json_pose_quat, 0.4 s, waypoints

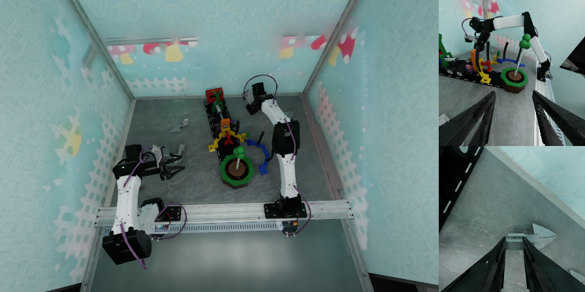R 594 -196 69, 54 9 -84, 53 -81 25, 25. L 168 172 235, 27 -94 -22, -92 -32 21, 57. Camera -148 6 953, 48 0 -88, -2 -100 -1
{"right": {"position": [0.594, -0.196, 0.069], "rotation": [0.045, 0.909, 0.306, 0.280], "gripper": 0.025}, "left": {"position": [0.168, 0.172, 0.235], "rotation": [0.426, 0.673, -0.399, 0.454], "gripper": 0.057}}

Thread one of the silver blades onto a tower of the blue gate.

{"right": {"position": [0.568, -0.217, 0.156], "rotation": [-0.034, 0.932, 0.198, 0.302], "gripper": 0.000}, "left": {"position": [0.221, 0.178, 0.233], "rotation": [0.421, 0.689, -0.419, 0.416], "gripper": 0.058}}
